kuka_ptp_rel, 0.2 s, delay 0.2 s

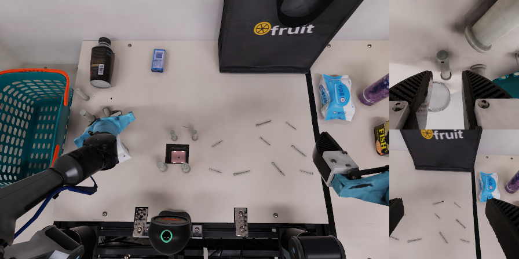R joints 1 40 -68 0 71 0, 199 -282 332, 77 2 -64, 4 -100 2, 96. L joints -31 94 -37 68 37 65, 337 250 36, 56 32 -76, -48 88 1, 33. Camera 107 -24 691, 29 1 -96, 1 -100 -1

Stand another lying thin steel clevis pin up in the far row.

L: PTP_REL {A1 0.38, A2 1.17, A3 0.10, A4 1.98, A5 -0.57, A6 -2.03}
L: GRIP(33.4)
